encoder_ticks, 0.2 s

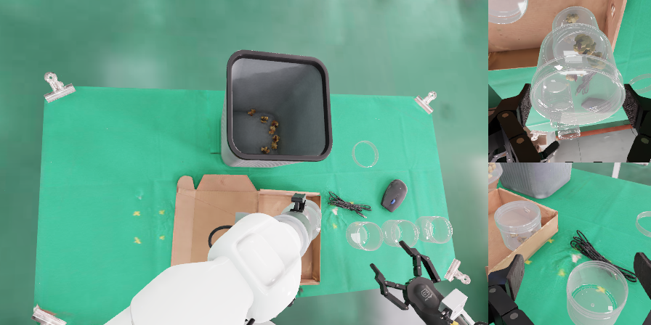R joints -7 -46 15 73 -24 -52 -36, 342 -313 140, 83 44 -34, 47 -88 2, 97. L joints -119 74 80 -71 84 71 134, 428 -78 182, 4 -48 -87, 99 -13 12, 83. Camera 459 197 850, 16 -22 -96, -6 -98 21
1965,1526,2223,2881,1776,1451,1644,97,699,2894,2960,1238,3003,2855,3567,83

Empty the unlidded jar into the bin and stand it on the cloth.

2031,1629,2172,2845,1751,1397,1682,97,705,2893,2937,1277,2965,2876,3696,66
